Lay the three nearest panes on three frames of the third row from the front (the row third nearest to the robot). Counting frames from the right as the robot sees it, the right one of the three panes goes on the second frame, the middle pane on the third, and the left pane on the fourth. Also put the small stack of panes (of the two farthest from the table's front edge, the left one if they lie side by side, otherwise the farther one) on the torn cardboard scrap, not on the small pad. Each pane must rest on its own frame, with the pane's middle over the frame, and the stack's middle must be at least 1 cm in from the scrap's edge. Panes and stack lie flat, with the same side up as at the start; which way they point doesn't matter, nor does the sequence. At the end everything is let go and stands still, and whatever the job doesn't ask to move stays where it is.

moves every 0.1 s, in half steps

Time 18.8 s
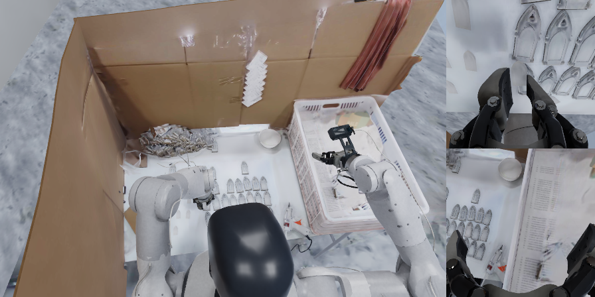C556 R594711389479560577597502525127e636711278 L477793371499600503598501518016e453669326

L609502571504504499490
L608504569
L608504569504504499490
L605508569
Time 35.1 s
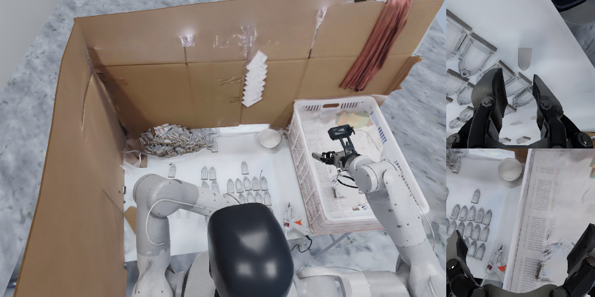C556 R594711389479560577597502525127e636711278 L500797343501600501440501420032e451672329

L493508483497512502500
L499504491
L500504493
L499502496
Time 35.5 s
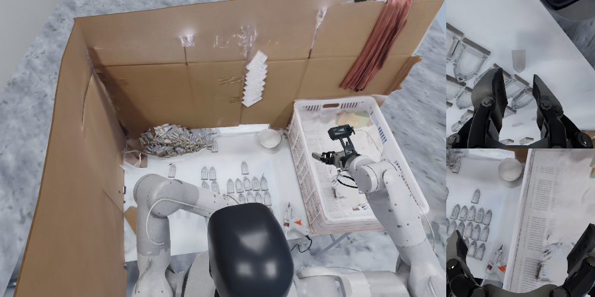C556 R594711389479560577597502525127e636711278 L499798341500600500437500422032e451673329

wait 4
L501506497
L502512499
L502514499
L501514502
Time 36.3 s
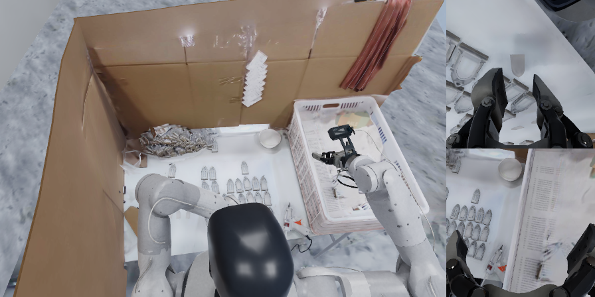C556 R594711389479560577597502525127e636711278 L499800341500600500437500422032e452674330

L501514502
L501512502
L503512501
L504514502
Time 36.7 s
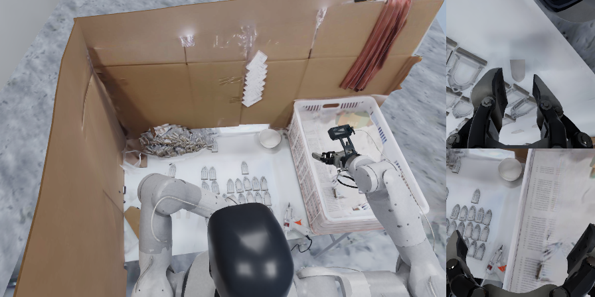C556 R594711389479560577597502525127e636711278 L499802341500600500437500422032e453676332

L501514502
L501512502
L501512502
L501510502
